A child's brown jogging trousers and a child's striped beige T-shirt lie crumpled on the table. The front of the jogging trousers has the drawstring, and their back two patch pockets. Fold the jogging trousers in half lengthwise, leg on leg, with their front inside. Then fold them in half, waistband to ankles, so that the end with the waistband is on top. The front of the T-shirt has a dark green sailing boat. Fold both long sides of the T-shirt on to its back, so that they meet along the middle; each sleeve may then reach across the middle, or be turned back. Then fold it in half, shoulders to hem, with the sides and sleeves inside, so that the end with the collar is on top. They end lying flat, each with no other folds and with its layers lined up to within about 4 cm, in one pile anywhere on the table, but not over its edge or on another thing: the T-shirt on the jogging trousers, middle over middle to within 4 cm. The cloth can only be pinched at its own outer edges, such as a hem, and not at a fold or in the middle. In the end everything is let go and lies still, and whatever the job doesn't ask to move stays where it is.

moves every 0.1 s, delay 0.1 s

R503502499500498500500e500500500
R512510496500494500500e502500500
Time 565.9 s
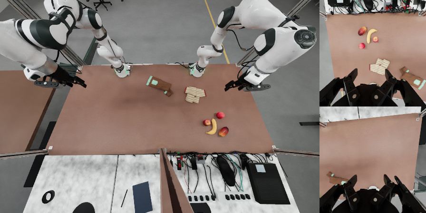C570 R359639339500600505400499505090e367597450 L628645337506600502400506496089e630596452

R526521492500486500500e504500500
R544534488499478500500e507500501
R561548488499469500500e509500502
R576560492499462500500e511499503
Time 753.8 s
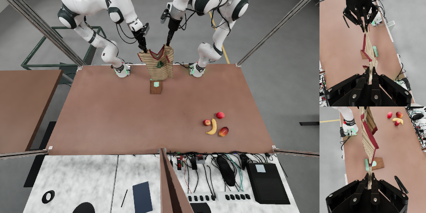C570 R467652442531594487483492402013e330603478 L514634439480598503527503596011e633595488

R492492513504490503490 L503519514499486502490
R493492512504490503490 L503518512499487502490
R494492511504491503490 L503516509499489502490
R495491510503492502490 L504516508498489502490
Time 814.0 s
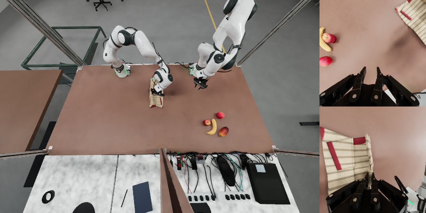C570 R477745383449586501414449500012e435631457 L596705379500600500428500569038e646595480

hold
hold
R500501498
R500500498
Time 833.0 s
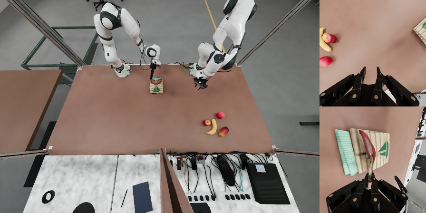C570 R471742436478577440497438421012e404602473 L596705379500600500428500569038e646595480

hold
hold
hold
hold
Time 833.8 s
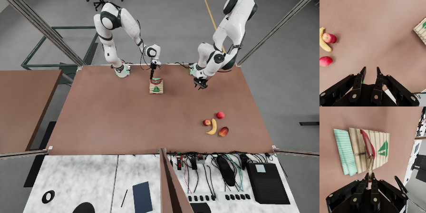C570 R471742436478577440498438422018e404602473 L596705379500600500428500569038e646595480

R500500500501500500513
hold
hold
hold
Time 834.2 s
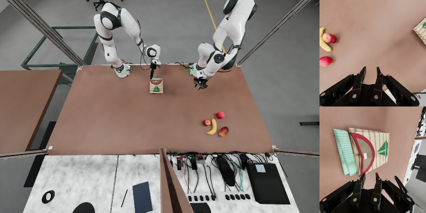C570 R471742436478577440497438422038e404602473 L596705379500600500428500569038e646595480

hold
hold
hold
hold
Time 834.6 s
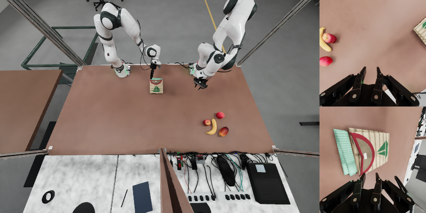C570 R471742436478577440497438422038e404602473 L596705379500600500428500569038e646595480

hold
hold
R501497503
R502494506
R501487509502501499500
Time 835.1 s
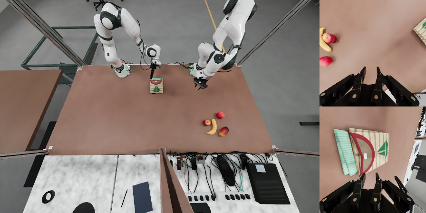C570 R471742436478577440498438422038e404602473 L596705379500600500428500569038e646595480

R499482513503501498500
R493475516507502497500
R488470517510502496500
R479466515514503494500
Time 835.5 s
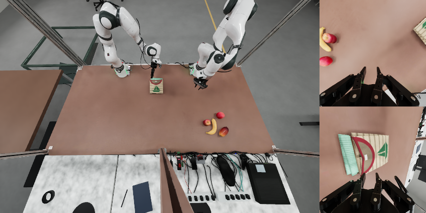C570 R473739438479580443496441419038e401601472 L596705379500600500428500569038e646595480

R471465512517503492500
R462468506521504490500
R458472503524505488500
R454475501524505488500
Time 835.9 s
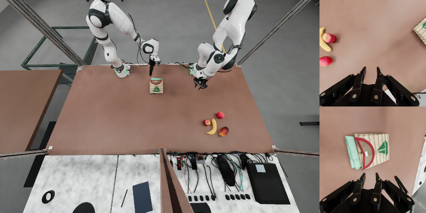C570 R469730440483589457489455411038e386596468 L596705379500600500428500569038e646595480

R453476501524505488500
R453477503521505488500
R454477505520506489500
R454476506517506490500
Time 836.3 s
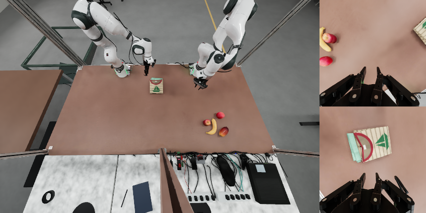C570 R458723437490597479480477405038e364595462 L596705379500600500428500569038e646595480

R453476506515506492500
R454476505512506494500
R457477506510505495500
R463481507508504496500
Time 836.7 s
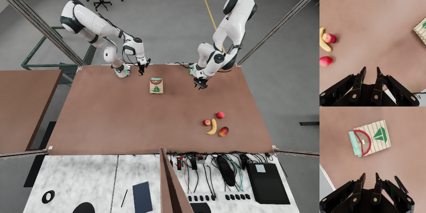C570 R447716435496600492473491404038e343599460 L596705379500600500428500569038e646595480

R468484507507504496500
R475489508506503497500
R480493508505502498500
R486497508504501499500
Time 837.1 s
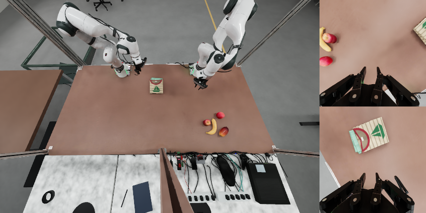C570 R440711434499600497469497405038e330603461 L596705379500600500428500569038e646595480

R489499508503501499500
R491500508
R492500508
R492500508
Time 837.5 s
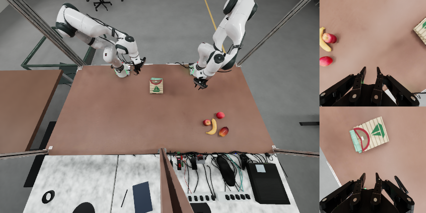C570 R439710434499600498469498405038e328605461 L596705379500600500428500569038e646595480

R492500507
R493499506
R495499504
R497499503
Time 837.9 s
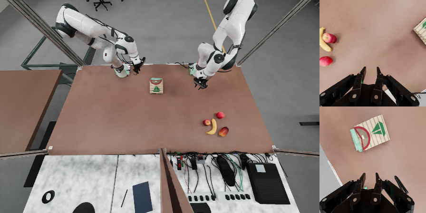C570 R437710435499600500468500405038e326606461 L596705379500600500428500569038e646595480

hold
hold
hold
hold
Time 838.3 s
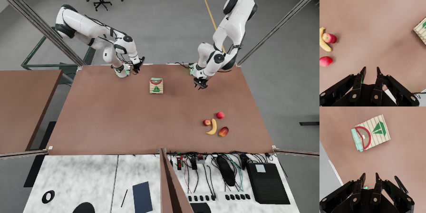C570 R436710436500600500468501405038e324607462 L596705379500600500428500569038e646595480

hold
hold
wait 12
R502499498
R502499498
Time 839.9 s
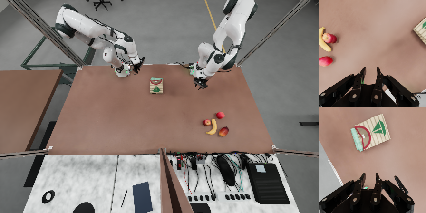C570 R436710436500600500468500405038e325607462 L596705379500600500428500569038e646595480

R502498499
hold
hold
hold
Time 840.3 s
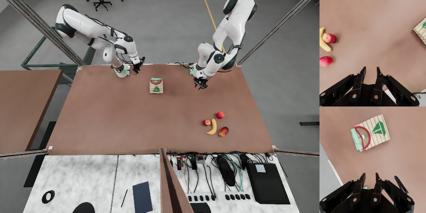C570 R437710436500600500468500405038e325606462 L596705379500600500428500569038e646595480

hold
hold
hold
hold
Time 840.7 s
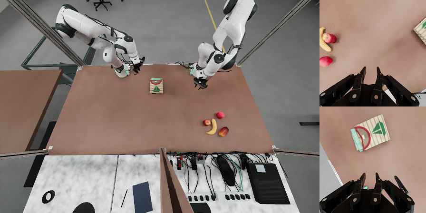C570 R437710436500600500468500405038e325606462 L596705379500600500428500569038e646595480

done
